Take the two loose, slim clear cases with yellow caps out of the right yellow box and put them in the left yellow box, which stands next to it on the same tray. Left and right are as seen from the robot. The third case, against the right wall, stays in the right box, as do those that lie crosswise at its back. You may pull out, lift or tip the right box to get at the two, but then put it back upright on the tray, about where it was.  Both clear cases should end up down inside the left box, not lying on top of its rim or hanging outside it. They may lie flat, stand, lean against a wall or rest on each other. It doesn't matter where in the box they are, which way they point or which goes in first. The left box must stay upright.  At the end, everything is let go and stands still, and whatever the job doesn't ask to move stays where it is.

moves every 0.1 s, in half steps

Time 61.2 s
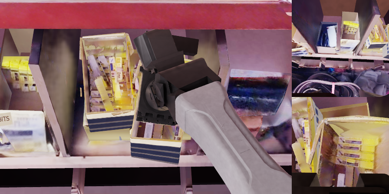C558 R503682351486587548598518495019 L434632293495569573600500507073

R497524494494500501500
R496522496
R496520496
R496518496496500500500
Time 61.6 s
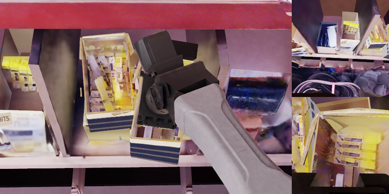C558 R503685350486588546598518494019 L434632293495569573600500507073

R496518496
R496516496
R496516496
R496514496496500500500
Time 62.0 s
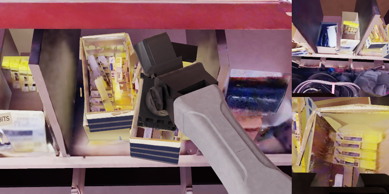C558 R503686350487588545598518494019 L434632293495569573600500507073

R496512496
R496512496
R497508494
R496508496
R496508496
R496508496
R496508496
R496508496
R496506496
R498506498
R498506498
